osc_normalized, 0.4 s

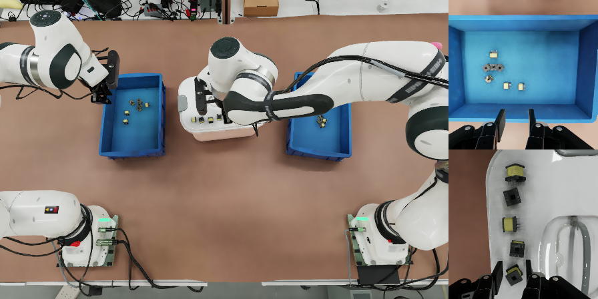R 357 18 179, 0 -1 -100, 99 11 0, 33. L 418 439 212, -1 0 -100, -100 -6 1, 34. Camera -87 23 1040, 35 0 -94, 0 -100 -1

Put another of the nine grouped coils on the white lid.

[0.006, -0.099, 0.246, 0.007, -0.005, -0.142, 0.09, 0.000, 0.000, 0.000, 0.000, 0.000, 0.000, 0.25]
